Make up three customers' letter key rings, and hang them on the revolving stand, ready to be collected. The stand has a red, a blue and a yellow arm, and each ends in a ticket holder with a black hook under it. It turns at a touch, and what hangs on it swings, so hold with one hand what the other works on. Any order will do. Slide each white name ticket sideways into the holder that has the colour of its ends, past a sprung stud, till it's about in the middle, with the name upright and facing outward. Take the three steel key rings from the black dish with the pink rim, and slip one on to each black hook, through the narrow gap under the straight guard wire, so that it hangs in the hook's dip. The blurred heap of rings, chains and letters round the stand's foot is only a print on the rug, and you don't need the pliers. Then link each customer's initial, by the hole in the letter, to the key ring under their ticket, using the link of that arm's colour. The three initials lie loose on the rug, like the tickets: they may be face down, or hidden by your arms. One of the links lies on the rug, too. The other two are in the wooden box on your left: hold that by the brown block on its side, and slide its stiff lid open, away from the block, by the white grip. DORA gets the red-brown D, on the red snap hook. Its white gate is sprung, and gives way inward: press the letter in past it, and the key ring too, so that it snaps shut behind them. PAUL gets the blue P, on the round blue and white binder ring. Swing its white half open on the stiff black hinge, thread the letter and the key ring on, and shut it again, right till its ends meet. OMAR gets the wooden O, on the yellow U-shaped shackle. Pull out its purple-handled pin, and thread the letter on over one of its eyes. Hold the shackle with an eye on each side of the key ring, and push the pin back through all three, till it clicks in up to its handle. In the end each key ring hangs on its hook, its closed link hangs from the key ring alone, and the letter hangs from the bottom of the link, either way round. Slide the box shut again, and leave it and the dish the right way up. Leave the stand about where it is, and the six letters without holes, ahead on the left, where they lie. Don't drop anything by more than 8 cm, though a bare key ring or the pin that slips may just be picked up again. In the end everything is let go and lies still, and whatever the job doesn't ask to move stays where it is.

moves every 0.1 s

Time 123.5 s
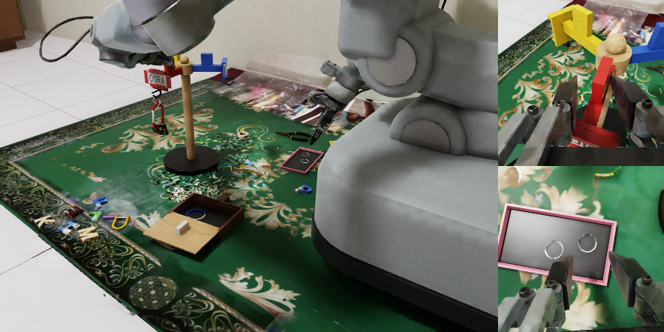C528 R549663584459590513527499596037e641537611 L447593564518549586598500480032e474534424

hold
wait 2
R495508501
R489517503
R486521504 L500488497
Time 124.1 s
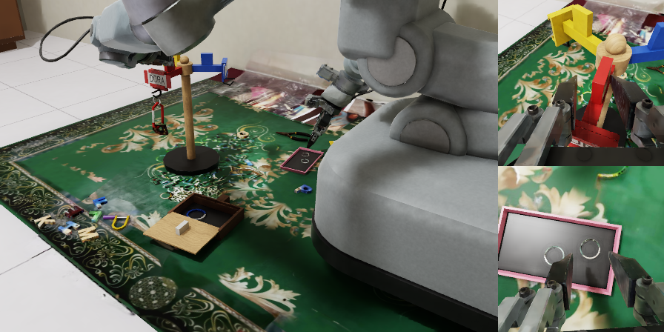C528 R546667585458590512527499596037e639540610 L447593563518549585598500480032e475533423

R487521506 L499476493
R494518503 L498475485499496500490
R500515502 L499483479498492498490
R503511500 L506498470496488496493
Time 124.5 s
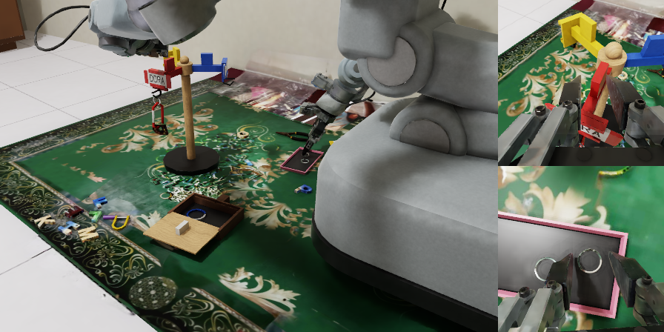C528 R543673586459590513527499596037e636544608 L445586556511551585599497489024e476527415

R503508498 L508506467494485495500
R502504498 L509506479496491497500
R502502498500500500464 L511507481497492497500
R502502498500500500464 L508512474495486495500
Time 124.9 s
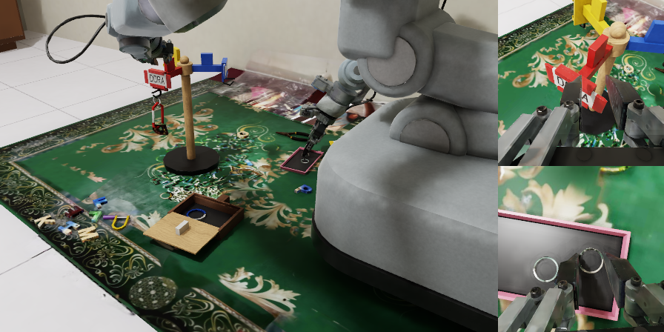C528 R543674586458590513527499596024e636545608 L446589546498556583599492508023e481521406

R503502499500500499475 L508511479495491496500
R502501499500500499478 L512512483496492497500
R502501499500500499478 L508516477495486496500
R502501499500500499478 L510514482496491496500
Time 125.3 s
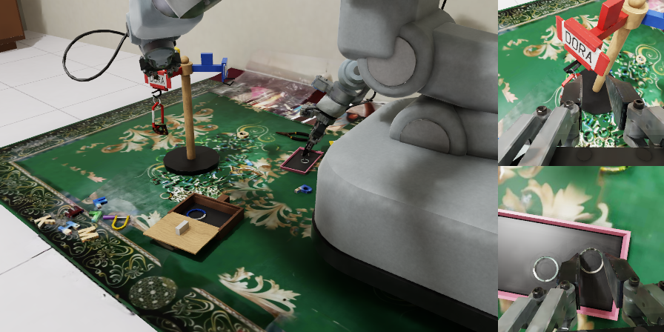C528 R543674586458590513527499596023e636545608 L449595538488562578596488524023e484516400

R502502499 L513515485496491496500
R502502499 L509520479495486495500
R502501499 L512515485497492496500
R502501499 L512517486496491497500
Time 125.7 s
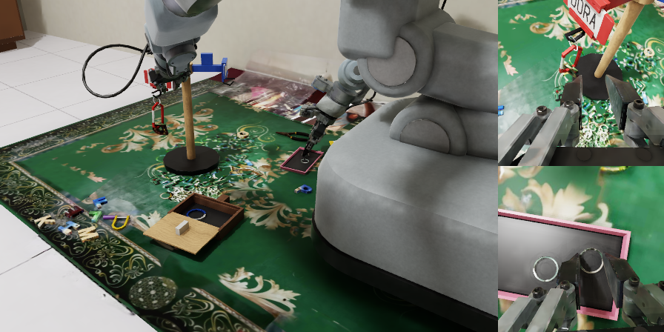C528 R543674586459590513527499596023e636545608 L451601532480567571591485540023e486514398

R502501499 L510523481494485496500
R502501499 L514518487496491496500
R502501499 L514518489497491496500
R502501499 L510524484495486495500
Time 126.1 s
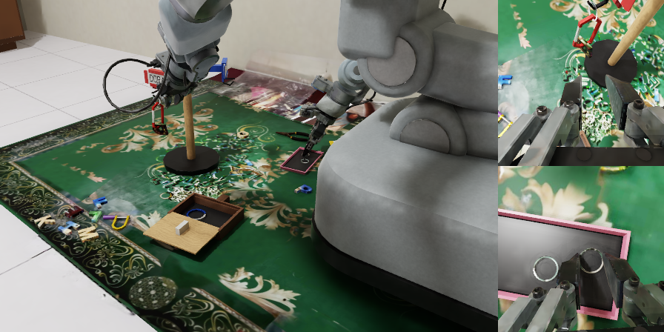C528 R543674586459590513527499596023e636545608 L454609525471573562581484556023e487516398

R502501499 L513519489497491495500
R502501499 L512518491497491496500
R502501499 L510525485494486496500
R502501500 L513519491496491496500
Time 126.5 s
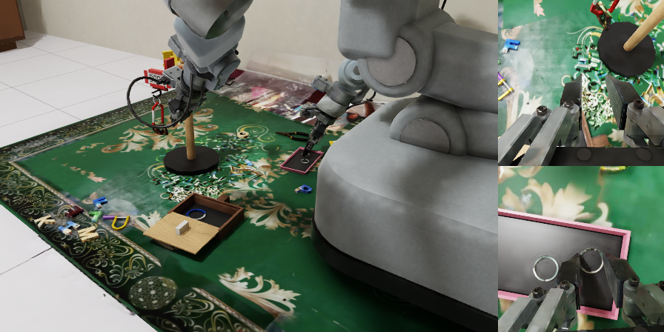C528 R543674586459590513527499596023e636545608 L458618520466578552570484569023e489522399

R502501500 L513519491497491496500
L510525486495485495500
L512520491497490496500
L510521491496490496500
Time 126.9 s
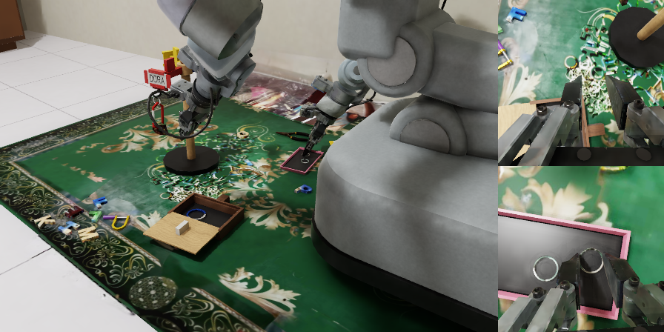C528 R543674586459590513527499596023e636545608 L462626517463583543558485580023e491529401

L509528485494486495500
L510520492497490496500
L508521490496490497500
L509528486494486496500
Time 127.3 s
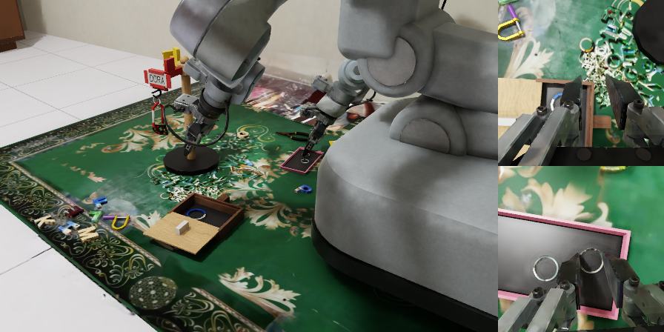C528 R543674586459590513527499596023e636545608 L464635513461587530542488590023e494538404

L510522491496490496500
L508522490496490496500
L508528486494485496500
L508521491496490496500
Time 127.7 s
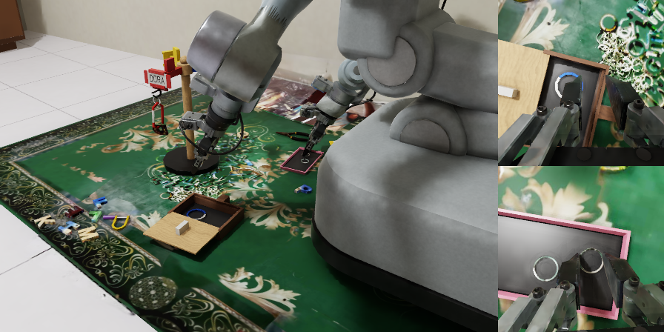C528 R543674586459590513527499596023e636545608 L468644509462591518526492596023e498547409

L506519491497491497500
L503520489496489497500
L508523490496489496500
L503513493497493498500
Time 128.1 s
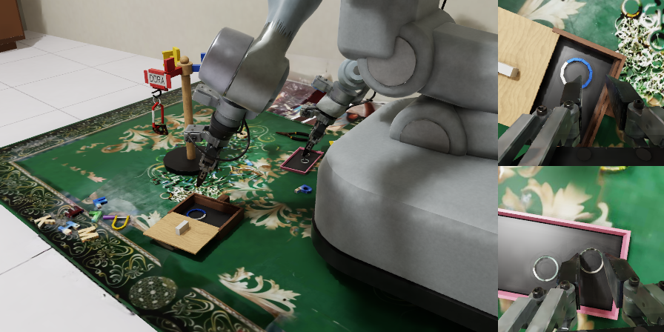C528 R543674586459590513527499596023e636545608 L470652506464593509513495599023e501552413

L503510493498495498500
L502510494498494498500
L502511493498494498500
L503509495498495499500
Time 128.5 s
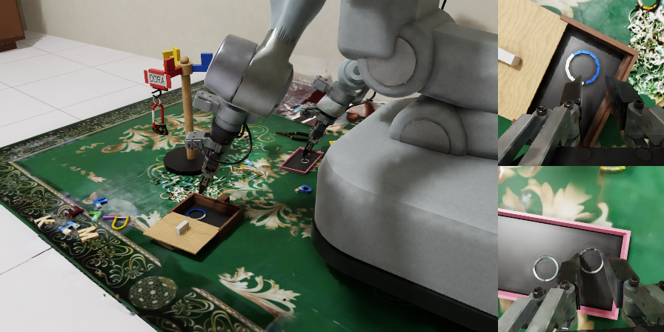C528 R543674586459590513527499596023e636545608 L471655504465594504506498600023e502555415

L502508494498496499500
L503508496499497499500
L502507495498496499500
L502507495498496498500
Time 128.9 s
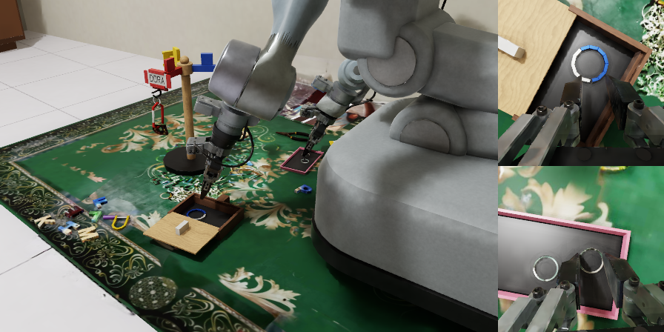C528 R543674586459590513527499596023e636545608 L472658503467594500501500600023e504557417

L501505497499497499500
L498502498
hold
hold
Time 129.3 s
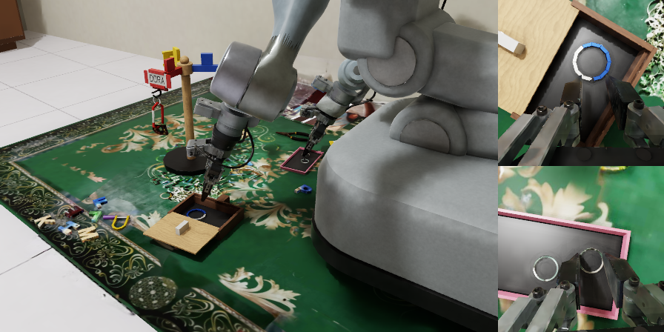C528 R543674586459590513527499596023e636545608 L472659502467594499499501600023e504558418

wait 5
R502487499 L496508500
R503473499 L492516500
R490463498501499507490 L490519500
R479461497502498514490 L491518499500501500500
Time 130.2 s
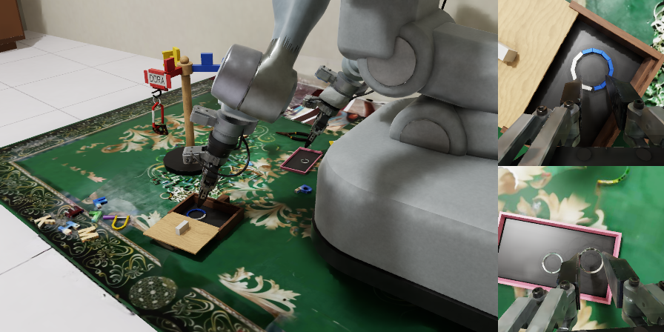C528 R544667585457589513527498596023e639540610 L469664503467594499499500600023e504559420

R483471496502498512490 L493513499
R483473495502498512490 L496511498
R477470494502498515490 L498511501
R480473495502498513490 L499510500
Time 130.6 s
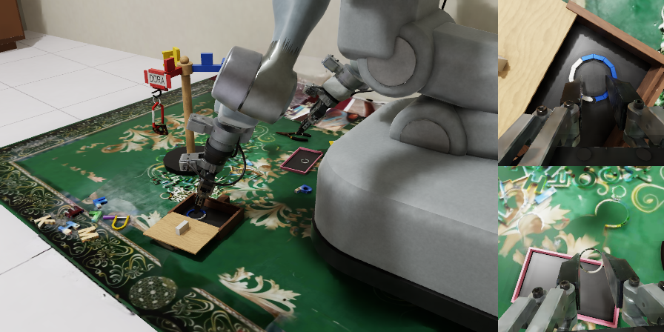C528 R537655584441579515524499597023e642537611 L467669503467594500500500600023e505560421

R479474494502498513490 L500507499
R474471495502498515490 L500505500
R477474495502498513490 L500504501
R477475495502498513490 L500502500500500500530
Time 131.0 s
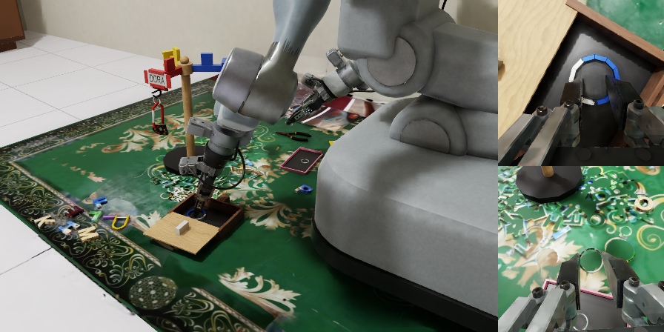C528 R529645582428567516521500598023e643536610 L467671503467594500500500600023e505561422

R474472494502498515490 L501501500500500500531
R476476495502498513490 L501500501500501499522
R476477496502498513490 L502501501500501499507
R473474496503498515490 L502501501
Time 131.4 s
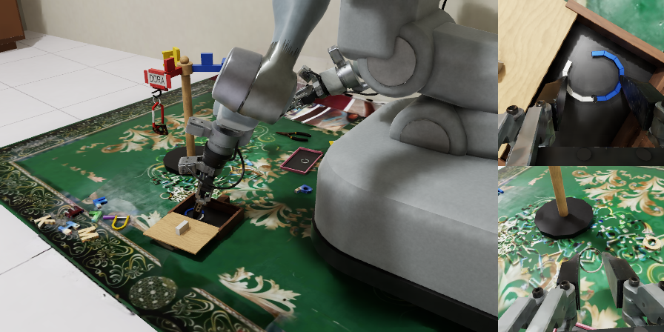C528 R520635580416552515518501598023e643539609 L466671503467594499500501600051e505561422

R476477496502498513490 L502501500
R475476497502499513490 L502501500
R471473497503498515490 L502501500
R474475498503499514490 L502501500
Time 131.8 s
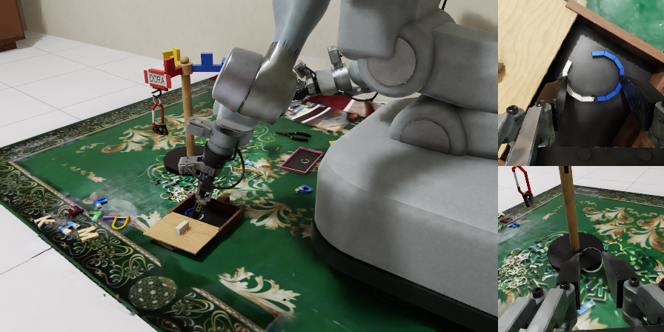C528 R509625576406532513514501599023e640544606 L466671503467594499500501600051e505560422

R475475499503499514490 L502496500500499499463
R472472498503498515490 L503490500501497499463
R474475499503498514490 L501488500501497500473
R478478497502499510490 L501492499501493498491
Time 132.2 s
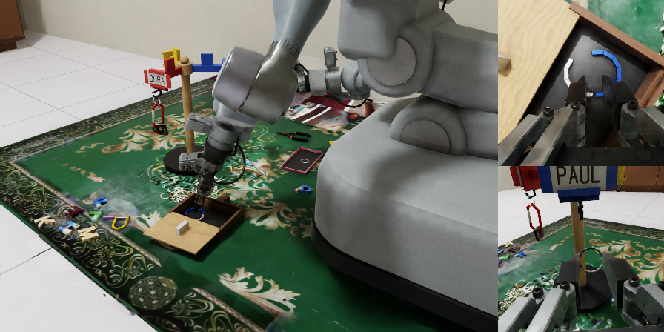C528 R500616574402515512512499599023e637549604 L467668502468595499496500600016e505560421

R481480493501499507490 L502496498502489497500
R483479493501500506490 L500497500502490497500
R487484496501500505490e499507492 L502498500501493498500
R493490499500500503490e502505493 L501498499502489497500
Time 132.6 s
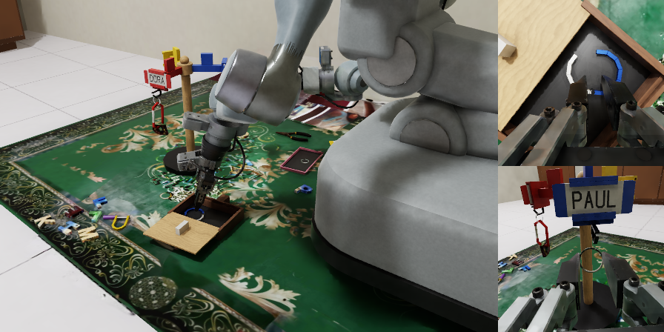C528 R495611571401509511511499599023e635552602 L468667502472596497482498598015e506561422

R497495502 L504498497503484495500
R498496502 L502497497504482495500
R498495501 L503497497504481495500
R498495501 L503496497503481495500
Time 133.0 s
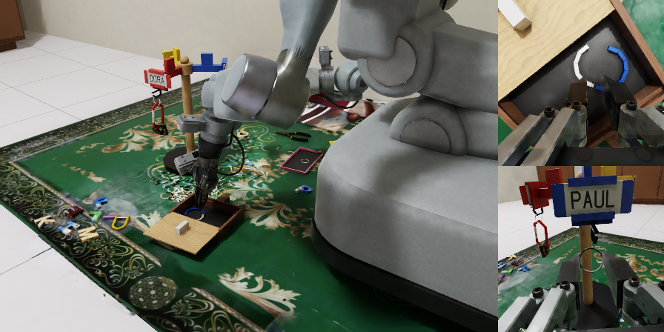C528 R495611572401509512512499599023e636552601 L469666501480598496457495590015e509563422

R498495501 L503496498503482495500e502502501
R497495501 L502497498503482495500e501501500
R497495501e504502495 L500496497503482495500
R498496501e504503494 L500496497504481495500
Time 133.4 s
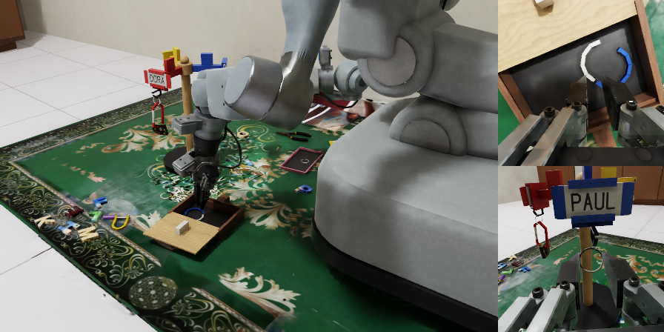C528 R495610572401509511511499599023e636553600 L470665500489599496435495576015e511564423

R499497501 L503497496503481495500
R499497500 L504498496503481495500
R498497500 L503497498503482495500
R498497500 L503497496503482494500e505501498
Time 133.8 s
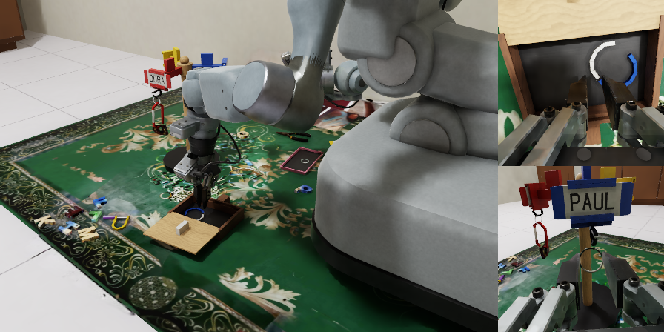C528 R495610572401509512512499599023e637553599 L471664499497600499417498555015e515565423

R498497500 L503497497504481494500e507501498
R499497500 L500499496502489497500
R499497500 L499500498500497500500
R499498500
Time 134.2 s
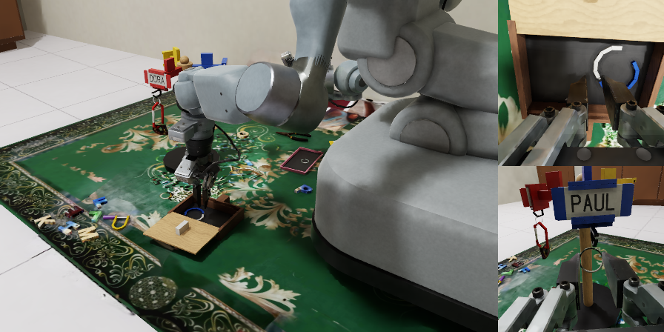C528 R495610572401509511511499599023e637553600 L471663498501600501410500544015e516566423

R499498501
R499498501
R499498501
R499498501
R499498501
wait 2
R494498504500497501490 L498511500500502499500
R490497507500494501490 L495522499500505499500
R489498509501496500490 L496523498500503500500
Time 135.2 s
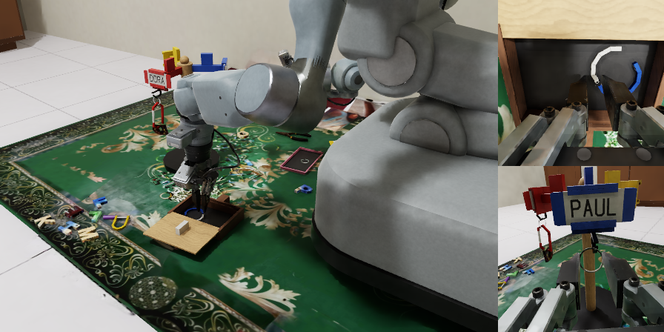C528 R492609573401508507507500600023e636552601 L470668499501600502412500548015e516567425

R490499507 L498519497
R491500502 L500512499
R491500501 L500508498
R493503501 L499503500500500500485
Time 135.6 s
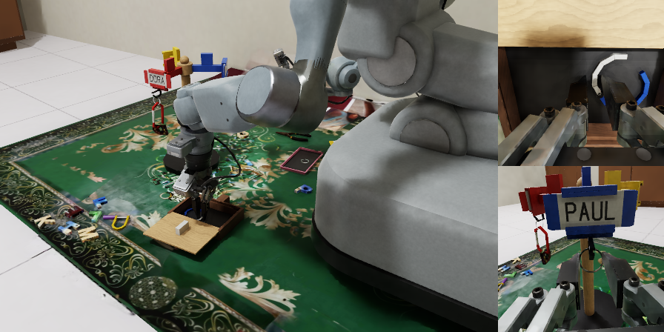C528 R489609574400508506506499600023e634553602 L470672498501600502412500548012e517567426

R494505501e500507492 L500502500500500500485
R495507501e500508491 L500501499500500499492
R496508501
R498506501500500499515
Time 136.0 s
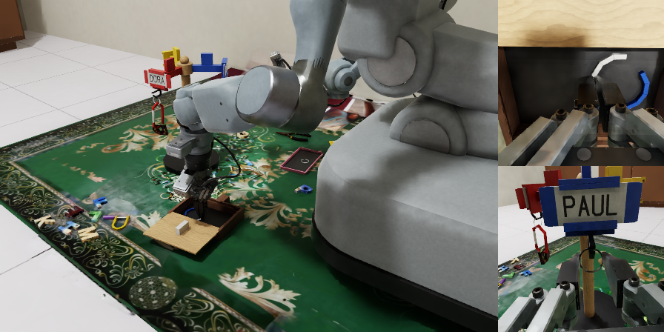C528 R487611574400508506506499600023e633555599 L470672498501600502412500548003e516568426

R499503501500499500515
R500502501501500500512
R500502502
hold
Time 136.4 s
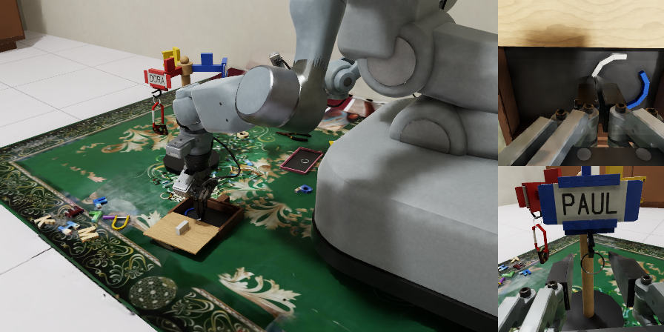C528 R487611574400507505505499600036e633555599 L470672498501600502412500548003e516568426

hold
hold
R507501500
R512501499
